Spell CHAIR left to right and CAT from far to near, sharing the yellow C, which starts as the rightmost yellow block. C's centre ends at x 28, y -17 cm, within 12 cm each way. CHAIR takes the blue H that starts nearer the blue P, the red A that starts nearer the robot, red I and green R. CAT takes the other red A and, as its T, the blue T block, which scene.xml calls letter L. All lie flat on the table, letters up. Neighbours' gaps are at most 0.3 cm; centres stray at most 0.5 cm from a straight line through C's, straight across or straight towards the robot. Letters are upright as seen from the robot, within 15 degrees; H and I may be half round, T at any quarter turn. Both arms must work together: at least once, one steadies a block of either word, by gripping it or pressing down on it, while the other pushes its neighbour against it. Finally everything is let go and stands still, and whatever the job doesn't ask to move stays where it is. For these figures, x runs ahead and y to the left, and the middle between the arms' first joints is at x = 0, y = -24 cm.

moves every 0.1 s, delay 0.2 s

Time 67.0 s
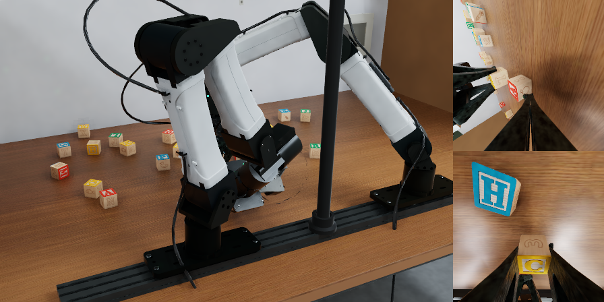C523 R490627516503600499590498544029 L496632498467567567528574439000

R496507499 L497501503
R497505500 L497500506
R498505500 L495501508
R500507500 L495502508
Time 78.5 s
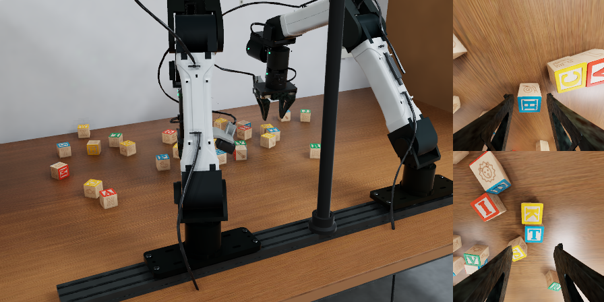C523 R530620590497599511595500533049 L477632526500600498513498401050

hold
L501500500500500500468
L501500500500500500468
L500491507503500500485
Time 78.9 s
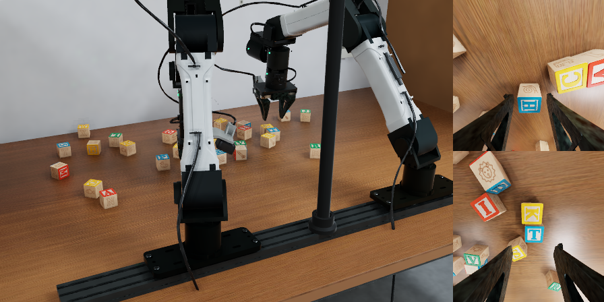C523 R530620590497599511595500533049 L477632526499600498513498401041

L499482513505500500489
L499469512505501500489
L499457513506501500489
L501446512506500500490
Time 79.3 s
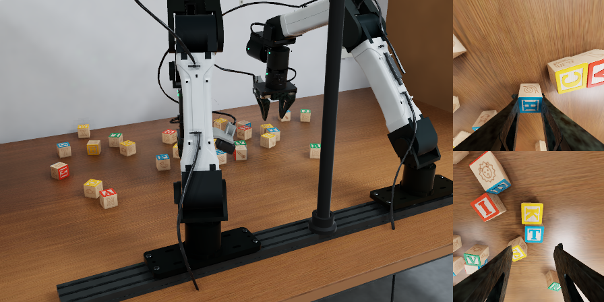C523 R530620590497599511595500533049 L477631526500600498513498401029

L502438511508499500490
L514425508508494501490
L526416504508488501490
L539423502508481501490
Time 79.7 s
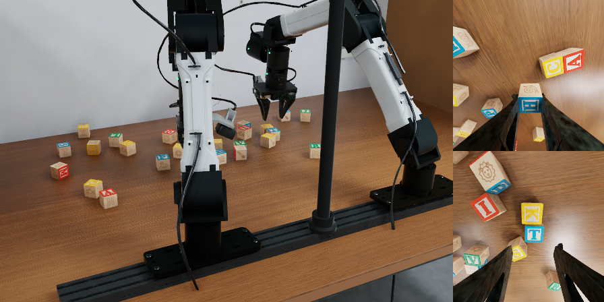C523 R530620590497599511595500533049 L478621524500600493514493401029

L546435500509475501490
L539462497507475500490
L530481497506477500490
L514489499505483499490
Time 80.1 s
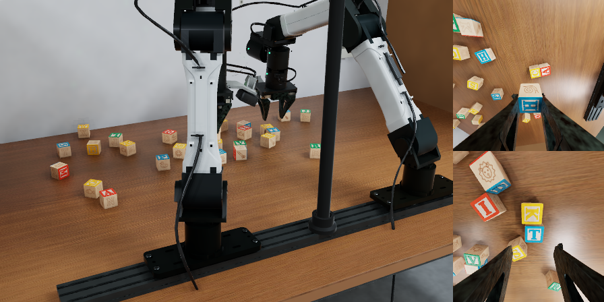C523 R530620590497599511595500533049 L491602522499600494527494404029

L506491498504489499490
L502491499504494499490
L501490500505497499490
L501489500505499499490
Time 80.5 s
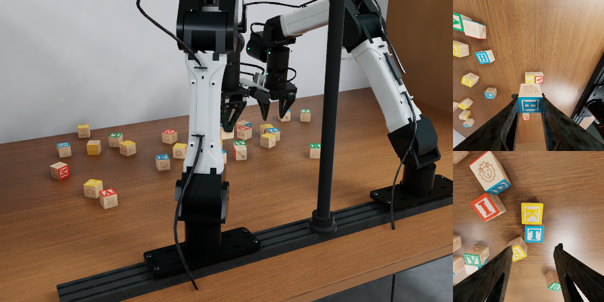C523 R530620590497599511595500533049 L496602521498600494542495409029

L501488499504499499490
L501487499504500499490
L501487500505500499490
L501488500504500499490
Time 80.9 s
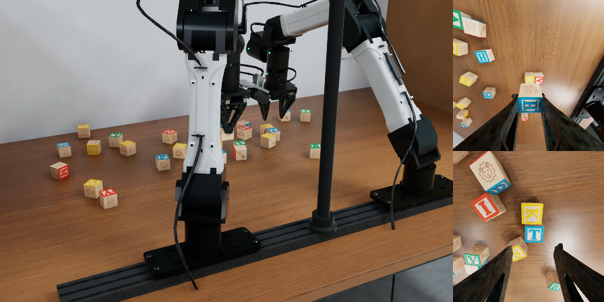C523 R530620590497599511595500533049 L496603521498600494543496410029

L501492500
L501497500
hold
hold
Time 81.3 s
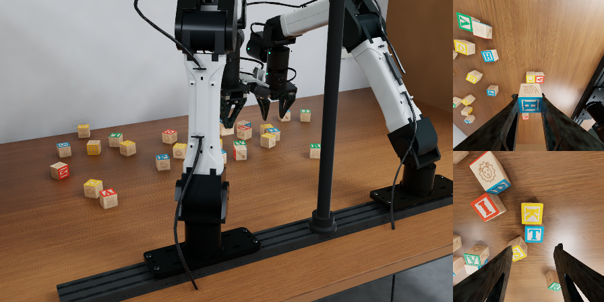C523 R530620590497599511595500533049 L496600521499600498543499410029

R501504500 L502503502
R501508500500501499500 L502506504
R502516500 L502515506
R503524501 L502524509
R505532498499502499500 L501535505
R507537496497502498500 L501543502495500500490
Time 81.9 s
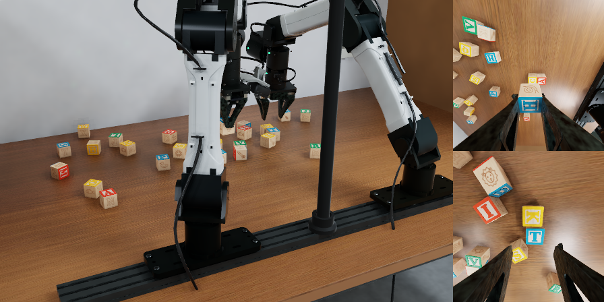C523 R529620591495599513595500533049 L497600523499600501543502410029

R507535495496502497500 L500550498494500500490
R507532496496502497500 L500552496494500500490
R507528495496502497500 L499551493494500500490
R508523494496502497500 L499550492494500500490
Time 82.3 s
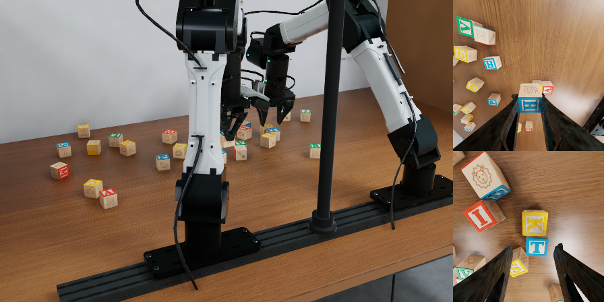C523 R528625592494599514595501533049 L497610526500600504543503410029

R507520494497502497500 L497546487494500500490
R507519495497502497500 L495542483493500500490
R507519495497502497500 L494534483494500500490
R507518495497502497500 L494528485495500500490
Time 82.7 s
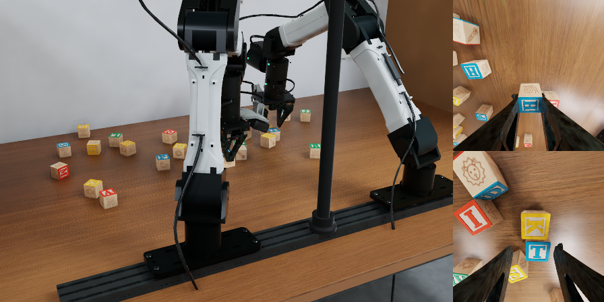C523 R529627591494599514595501533049 L497622525500600503543503410029

R506516496497502497500 L495521489495500500490
R505510498498501498500 L496515492495500500490
R503504500 L496512495496500500490
L496512495496500500490
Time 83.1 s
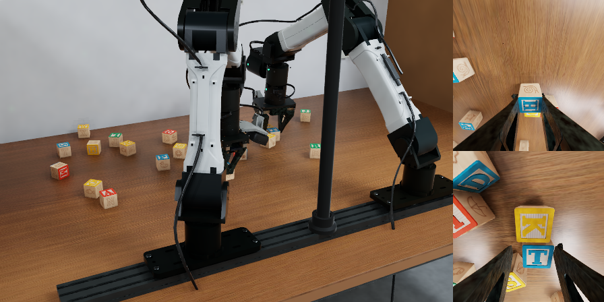C523 R530631590497599511595500532049 L497627522499600502543502410029

L496512495496500500490
L496512495496500500490
L497511495497501500490
L499507496
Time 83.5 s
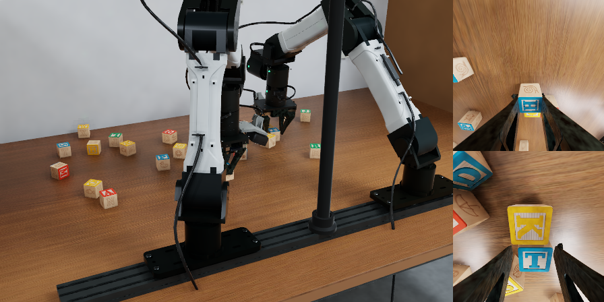C523 R530632590497599511595499531049 L496628521499600501544501410029

L500503498
hold
hold
R499499500500500500470 L500502500499500499514
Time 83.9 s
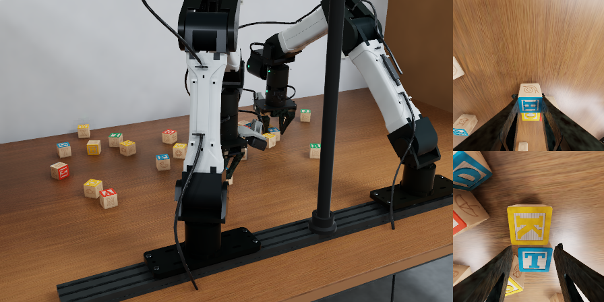C523 R530632590497599511595499531049 L496630520499600499543499410029

R499499500500500500470 L500503500
R496488505502500502486 L500502500500499500540
R493477509504500504490 L501500501500500500533
R493464508504500504490 L503485507503500500516
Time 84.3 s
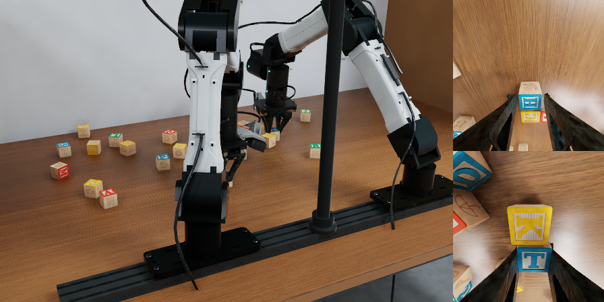C523 R530632590497599511595499531029 L496631520499600498543498410050

R493452508504500504490 L505470514505500499500
R496451501503500502490 L508456516506499499500
R499452496502500502490 L510445519508499499500
R494460485503500502490 L501451507506499499500
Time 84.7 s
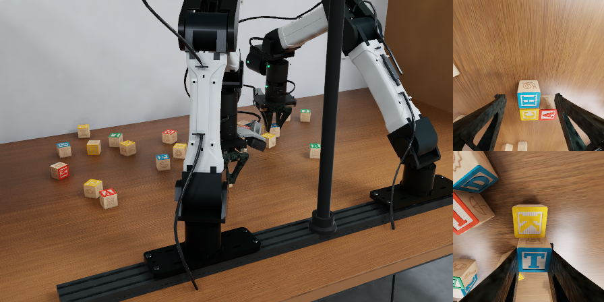C523 R530628590498600510595499531029 L496629520499600496543497410074

R486467479504499504490 L493460497504499500500
R479475458504498503490 L472471489503498500494
R473483440502497502490 L454477488504498500494
R470485431502497502490 L435479481505498500489
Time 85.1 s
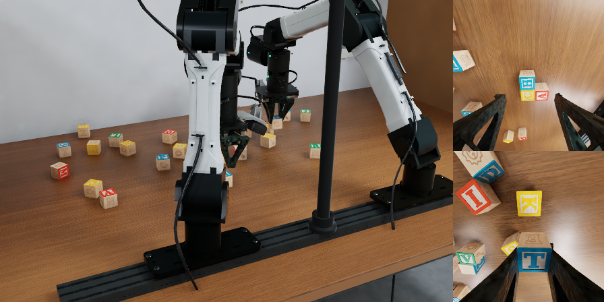C523 R531621585499600509595498531029 L494620519499600494544495410073

R469483430503498503490 L428482473503500500492
R471482432504500504490 L424483471503502500490
R471483432504501504490 L423484471503504501493
R473484431503501504490 L426487471503505501495
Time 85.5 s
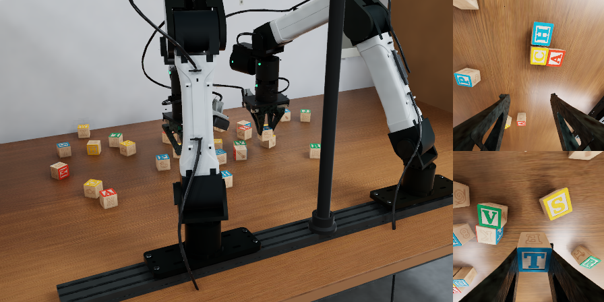C523 R521621562500600508593497537029 L471616513501600496552496415060

R473486430502501504490 L428488472503506501500
R473487430502501504490 L440493479503507501500
R473487430502502504490 L449499487503507501500
R475487430502502504490 L469507496502507501500
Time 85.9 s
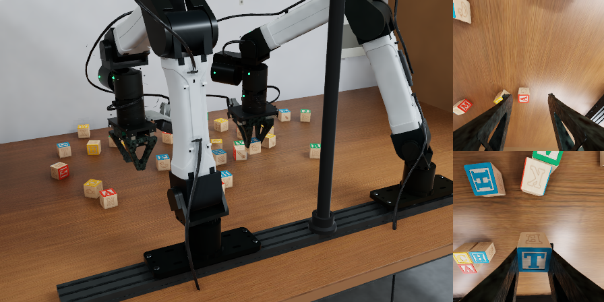C523 R512620538500600509591496542029 L445615502502600497556496417054

R476487430502502503490 L482510503502506502500
R475489434502502503490 L491506506502504502500
R473492438502502504490 L497505503
R478505453501503503490 L499503500
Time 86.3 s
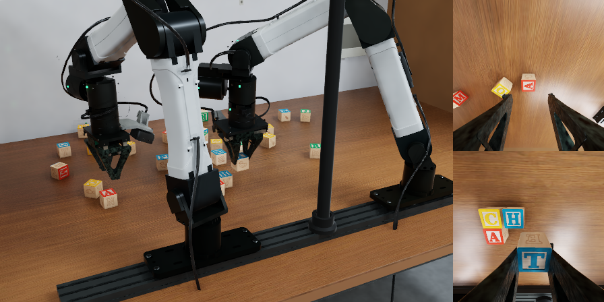C523 R503619514498599511589497545029 L435619499502600497552497415054

R485515465501503501490
R491519482501503500490
R491518491501503502490
R494511496
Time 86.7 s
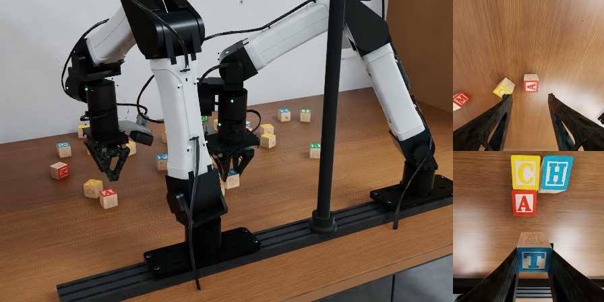C523 R498622498498599511589497545029 L435620500501600498551498414054

R500508497
R502505497
R502504497
R501503497
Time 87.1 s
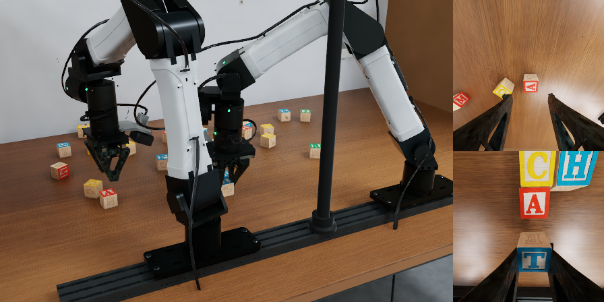C523 R496625498495599511590499543029 L435620500501600498551497414054

R501503496
R501503496
R501502497
R501501498
hold
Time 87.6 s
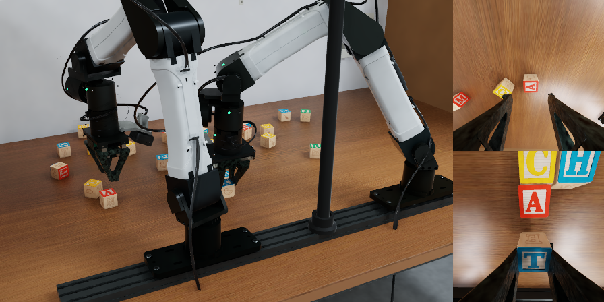C523 R496626497496599512590499543029 L435620500501600498551497414054

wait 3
R500502502 L500504499
R499503503 L500507499
R498506507 L500515498
R497508510 L500520497500501500500
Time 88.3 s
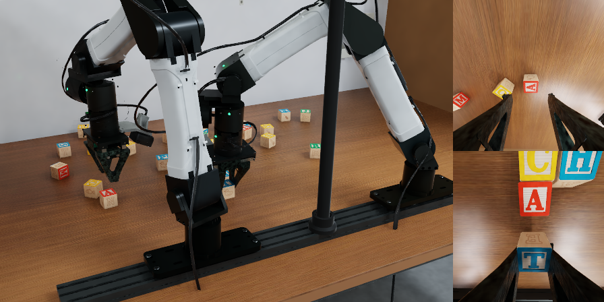C523 R496626497496599512590498543029 L435620499501600498551498414054

R496509513 L501524496
R497510514 L501525497
R497507514 L500520499
R497505512 L500515499
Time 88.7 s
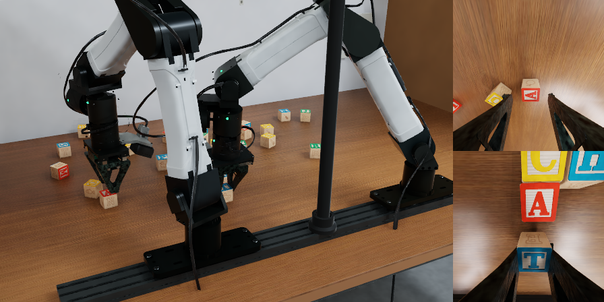C523 R495629498496599512590498543029 L434627499500600499551499414054

R498502509 L500507500
R498501507 L500503500
R498499506
R498499505
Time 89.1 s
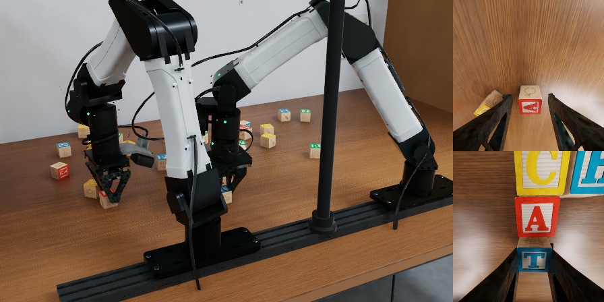C523 R495631500497599512590498543029 L435632499501600498551498414054

R498499506
R498499506
R498499504
R498499502
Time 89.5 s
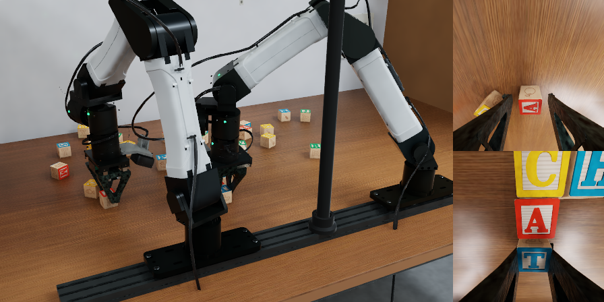C523 R495631500497599512590498543029 L435632499501600498551498414054

R498499500
R498498500
R498498500
R498498500
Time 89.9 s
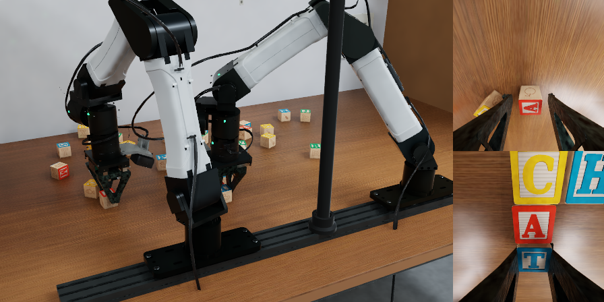C523 R495631501497599513590497543029 L435632499501600498550498414054

R498498499
R498498499
R498498499
R498498499
R498498499
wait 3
R500500499500499500514
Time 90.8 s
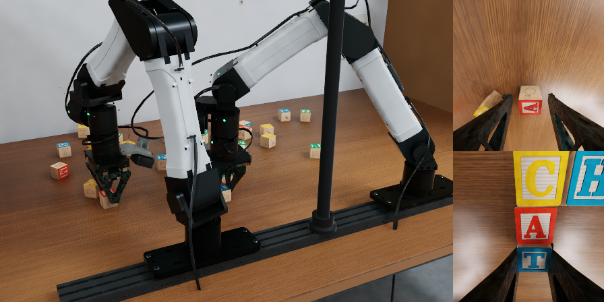C523 R494631501496599513590498544029 L435632499501600498550498414054

hold
R500500500500499500540
R500500500499500500533
R501488498500500500517 L500500500500500500464
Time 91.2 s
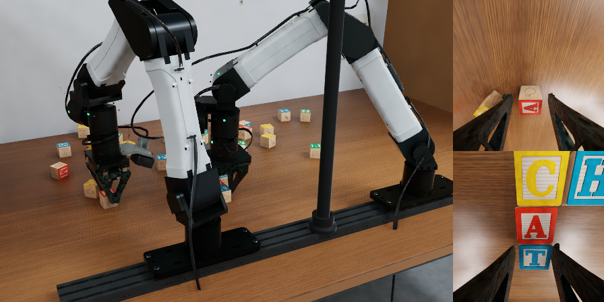C523 R494631501496599512590498544050 L435632499501600498550498414054

R502476497500500501500 L500500500500500500464
R502463495 L495493505502500502483
R502453494500500503500 L491486510504500503489
R504455502500503504500 L491476509504500503489
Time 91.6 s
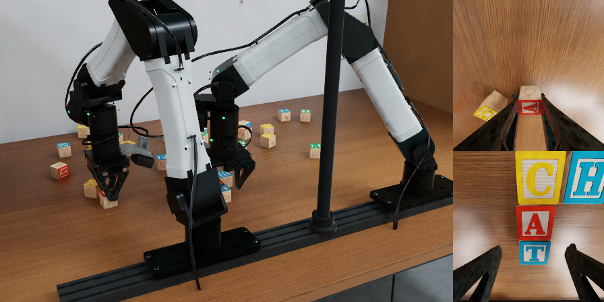C523 R495629501498599512590496544075 L435632499501600498550498414029

R508463508501505504500 L492466509504500503489
R512476530502513504496 L492455508504500504490
R513483549503520506500 L493447508505500504490
R518484572505528507492 L501447512506501505490
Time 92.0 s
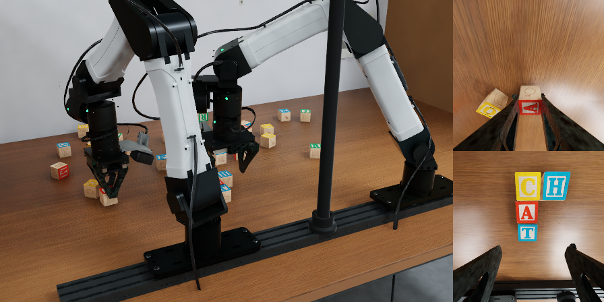C523 R497620502498599512590497542074 L435630498503600496550495414029

R522484582507531508493 L509453515506501505490
R523484586508532507492 L529458520505501504490
R526485587509533506495 L544460526504500503490
R526486586509533505500 L555456531504499503490
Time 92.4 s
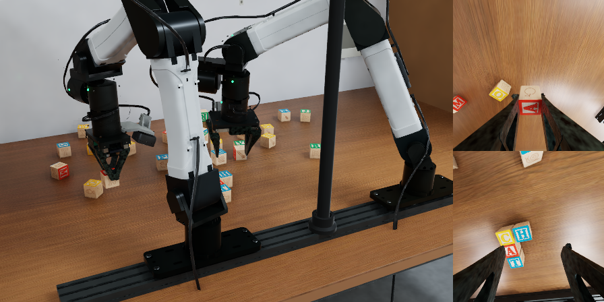C523 R501616525495599516599502516064 L438619499503600496549495413029

R525485586510533505500 L559454533505497504490
R521486587511533504500 L561452534506496504490
R522493587511533502500 L562452533507495504490
R526502585510533499500 L563457533507494503490
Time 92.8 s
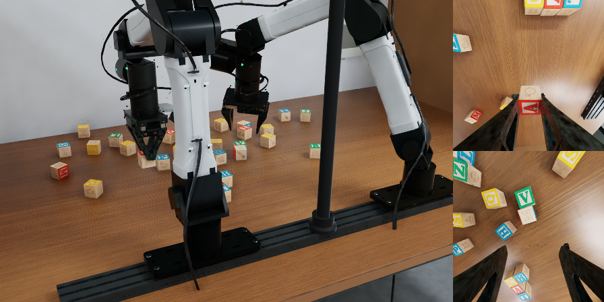C523 R509612554496597525598509480061 L458610506503600492542492410029

R528504583509533498500 L564462533507493503490
R525506573508529498500 L565472532506493502490
R522508563508526498500 L565483531504493501490
R517514540506519497500 L559492527502493501490
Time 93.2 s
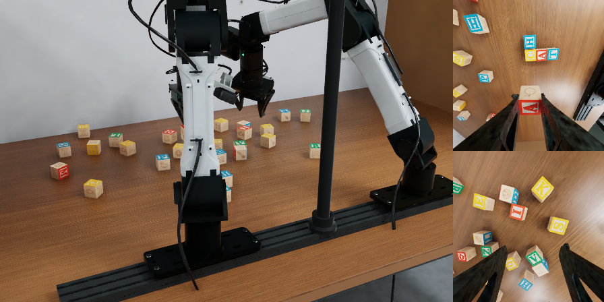C523 R515612584504594534585514450061 L481600516500600496539496408029

R512519524504513497500 L553494524502493500490
R509518510502508497500 L537495518503494500490
R506514505502505498500 L525496513503494500490
R504507503503503498500 L513496509503495500490
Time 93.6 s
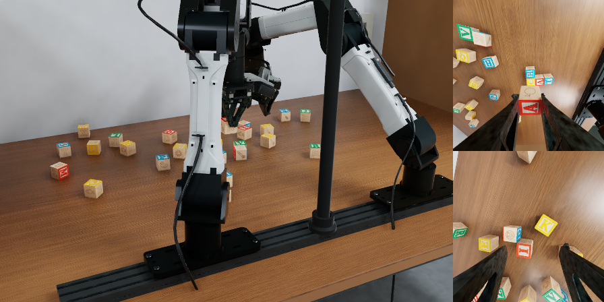C523 R520617597512593536575515436061 L501600523500600496539497408029

R506506500501503497500 L507496507503496500490
R507507499500503496500 L504494507504497500490
R507507499500502497500 L504493507504498500490
R507507499500502497500 L503493505503499500490
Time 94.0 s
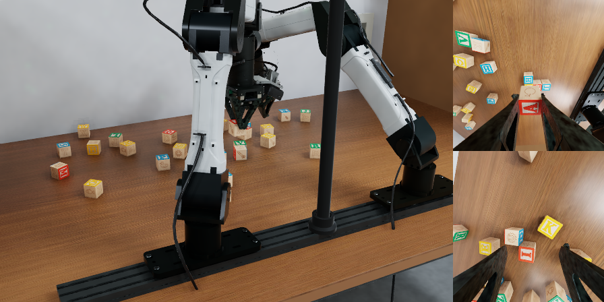C523 R519618598511592537574517435061 L504601524499600495542496409029

R507506498500502497500 L503493505
R506506498500502497500 L503493505
R505505498 L503493505503499500490
R504504499 L503493505
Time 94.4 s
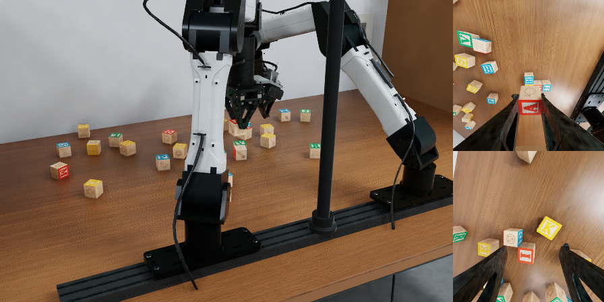C523 R520618598512592537574517435061 L504601524499600496543496410029

R502503499 L502494504
R501502499 L501496503
L500497501
L499498501
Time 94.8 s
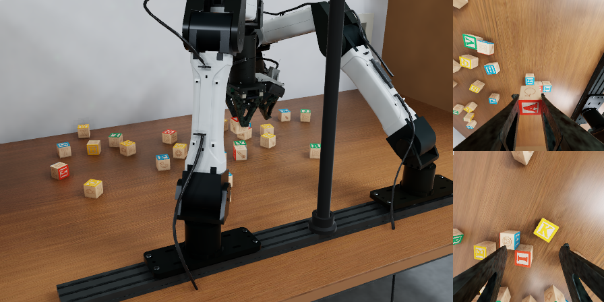C523 R521619598514592537573516434061 L505600525500600497543498410029

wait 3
L499502501
L500506503
L500515505
L500524506
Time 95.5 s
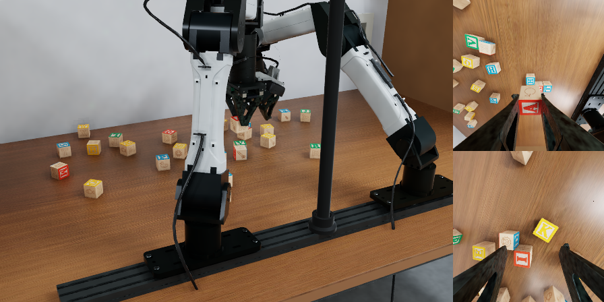C523 R521619598515592537573515434061 L505600526500600498544499410029

L499536502497500501490
L498546495494500502490
L497551491493500502490
L497551489493500501490
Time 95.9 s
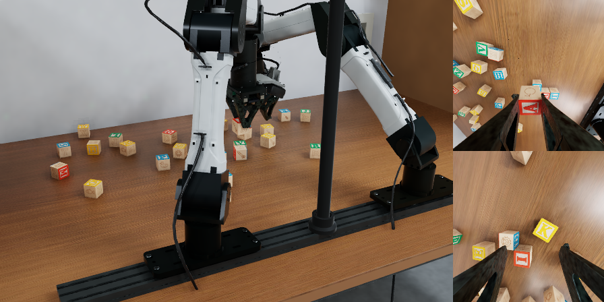C523 R521619598515592537573515434061 L507604531501600504544503410029

L496550487494500501490
L496549486494500501490
L494545482493500501490
L492542480493500501490
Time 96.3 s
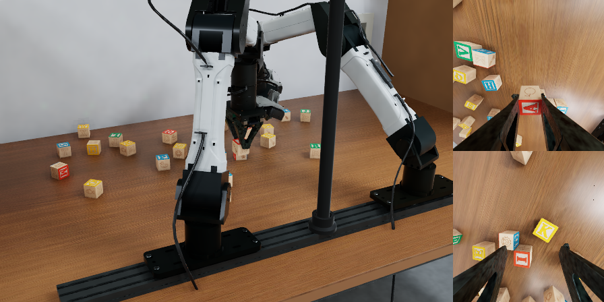C523 R521619598515592537573515434061 L507618532500600504544503410029

L491534478494500501490
L490527477494501501490
L491519479495501501490
L491513482496501501490
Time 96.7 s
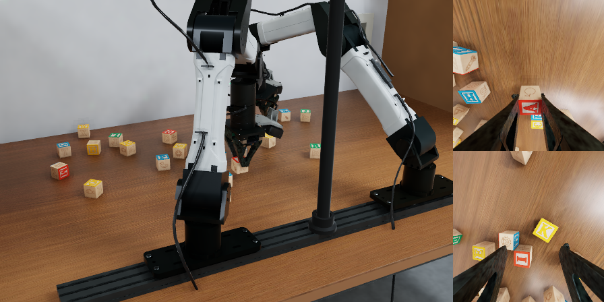C523 R521619598515592537573515434061 L506627529500600502544502410029

L492508486497500501490
L493506489
L494504491
L494504491
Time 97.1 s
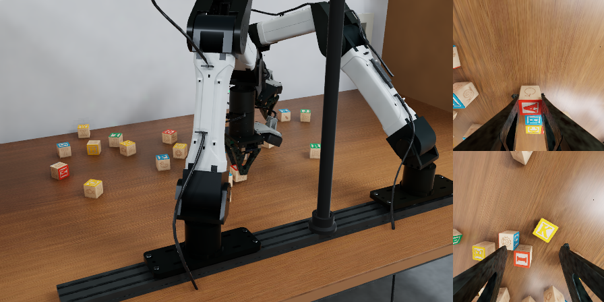C523 R521619598515592537573515434061 L505630526499600500543500410029

L494504491
L495502493
L497500496
L499498499
